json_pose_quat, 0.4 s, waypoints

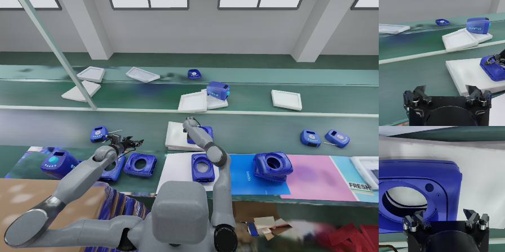R 790 -32 118, 50 0 -86, 0 100 0, 86. L 544 329 337, 79 -20 -57, -26 -97 -1, 88. Camera -64 -68 1191, 65 4 -76, 4 -100 -1
{"right": {"position": [0.790, -0.032, 0.118], "rotation": [0.260, 0.001, 0.966, -0.001], "gripper": 0.086}, "left": {"position": [0.544, 0.329, 0.337], "rotation": [0.055, 0.879, -0.118, 0.458], "gripper": 0.088}}

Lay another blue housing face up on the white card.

{"right": {"position": [0.789, -0.032, 0.091], "rotation": [0.258, 0.001, 0.966, -0.002]}}
